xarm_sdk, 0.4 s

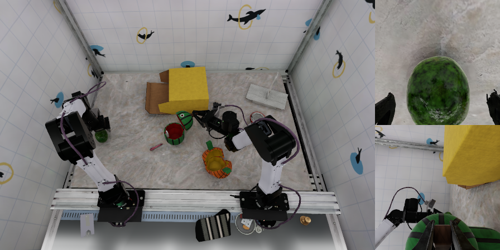R 362 -14 140, 56 83 -8, 6 -13 -99, 15. L 308 457 54, 2 1 -100, 34 -94 0, 86. Camera -165 -14 946, 50 4 -87, 2 -100 -3
right.set_servo_cartesian([362.0, -14.4, 139.6, -94.4, -7.0, -33.3])
right.set_gripper_position(137)
left.set_servo_cartesian([307.8, 457.4, 54.2, -179.9, -1.2, 20.2])
left.set_gripper_position(793)

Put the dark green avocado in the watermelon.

right.set_servo_cartesian([360.9, -13.4, 137.8, -94.8, -6.8, -32.8])
right.set_gripper_position(0)
left.set_servo_cartesian([303.3, 457.8, 37.1, -180.2, 0.8, 21.7])
left.set_gripper_position(797)
